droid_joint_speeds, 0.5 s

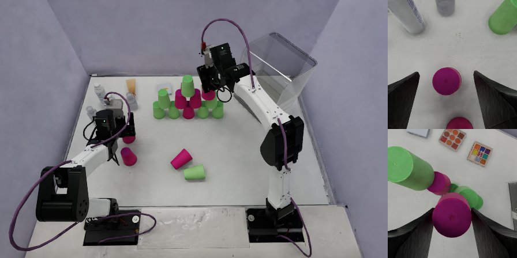R joints 27 116 116 -43 -1 0, 478 -66 242, 66 33 -68, 45 -89 0, 49. L joints -2 77 33 14 0 0, 374 298 108, 87 -1 -50, -1 -100 -1, 78. Camera -168 1 946, 53 -1 -85, -1 -100 0

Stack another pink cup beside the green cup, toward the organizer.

[0.00, -0.01, -0.01, 0.02, 0.00, 0.00, 0.92, 0.00, 0.00, 0.00, -0.01, 0.00, 0.00, 0.10]
